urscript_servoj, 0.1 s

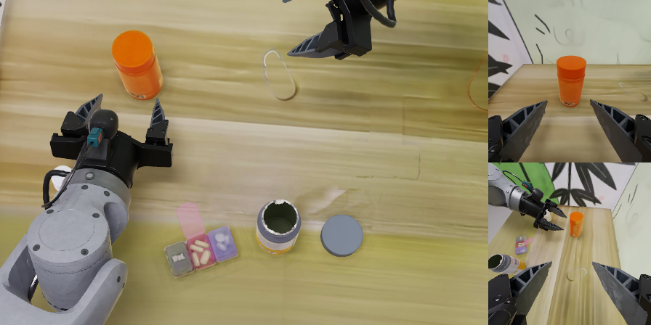R joints -1 -57 -22 -69 55 6 56, 476 -27 181, -7 64 -77, 99 10 0, 66. L joints 112 -68 -72 -110 -24 18 22, 417 171 57, 88 -3 -48, -3 -100 1, 70. Camera 100 8 850, 30 2 -95, 5 -100 0
servoj([-0.0251, -0.9934, -0.3772, -1.1993, 0.9612, 0.1096, 0.9728]) # right
rq_move(52) # right
servoj([1.9476, -1.1804, -1.2549, -1.9148, -0.4132, 0.3189, 0.3871]) # left
rq_move(39) # left

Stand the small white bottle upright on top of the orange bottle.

servoj([2.1489, -1.1394, -1.3267, -2.1147, -0.4415, 0.3584, 0.4539]) # left
rq_move(81) # left
